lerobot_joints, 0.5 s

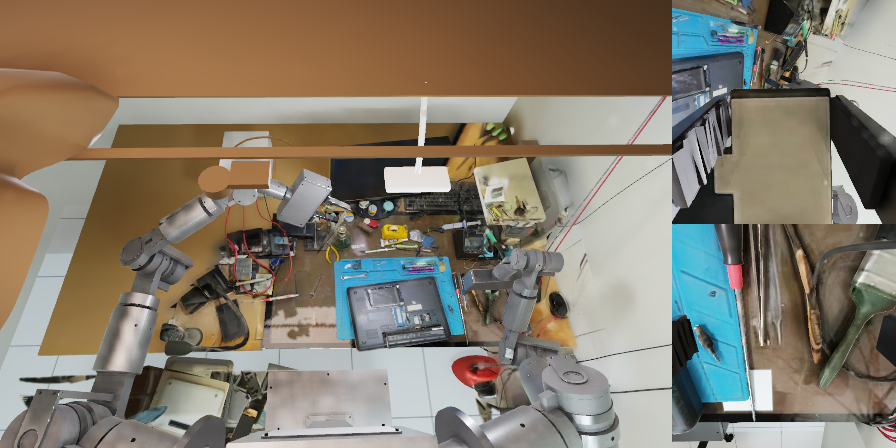R joints 120 -60 -71 -103 10 140 -8, 409 -534 90, -1 -2 -100, 1 -100 2, 96. L joints 2 77 -13 -61 -112 57 -71, 565 -42 388, -8 -85 -51, 26 -52 82, 51. Camera 69 5 1269, 46 -3 -89, -3 -100 2
{"right_j1.pos": 120.3, "right_j2.pos": -59.8, "right_j3.pos": -71.1, "right_j4.pos": -102.7, "right_j5.pos": 9.9, "right_j6.pos": 140.0, "right_j7.pos": -7.7, "right_grip.pos": 100, "left_j1.pos": 1.6, "left_j2.pos": 76.9, "left_j3.pos": -13.5, "left_j4.pos": -60.8, "left_j5.pos": -111.6, "left_j6.pos": 57.0, "left_j7.pos": -70.6, "left_grip.pos": 53}

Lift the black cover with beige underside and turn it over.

{"right_j1.pos": 120.1, "right_j2.pos": -60.2, "right_j3.pos": -71.1, "right_j4.pos": -102.7, "right_j5.pos": 10.4, "right_j6.pos": 139.4, "right_j7.pos": -8.2, "right_grip.pos": 100, "left_j1.pos": 1.5, "left_j2.pos": 76.9, "left_j3.pos": -13.6, "left_j4.pos": -60.8, "left_j5.pos": -111.8, "left_j6.pos": 56.6, "left_j7.pos": -71.6, "left_grip.pos": 49}
